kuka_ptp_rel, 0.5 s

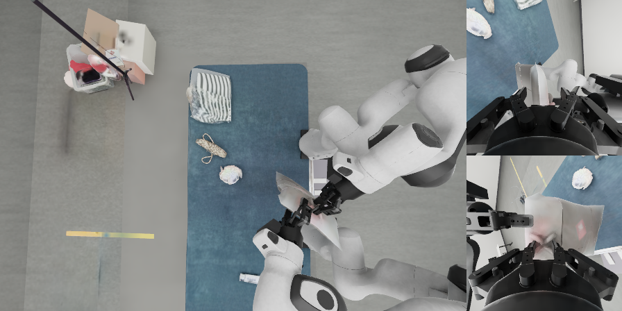R joints 41 -83 11 -166 23 126 27, 171 15 463, 38 59 -71, -38 -59 -71, 35. L joints 4 -37 -11 -135 -46 74 -18, 241 22 460, -40 -59 -70, -38 -59 71, 75. Camera 449 -99 1078, 0 -7 -100, -100 -3 0

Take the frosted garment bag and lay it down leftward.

R: PTP_REL {A1 -0.06, A2 -0.37, A3 0.00, A4 -0.17, A5 -0.06, A6 -0.06, A7 0.01}
R: GRIP(24.4)
L: PTP_REL {A1 -0.31, A2 0.13, A3 0.16, A4 0.12, A5 0.27, A6 0.15, A7 -0.40}
L: GRIP(1.1)
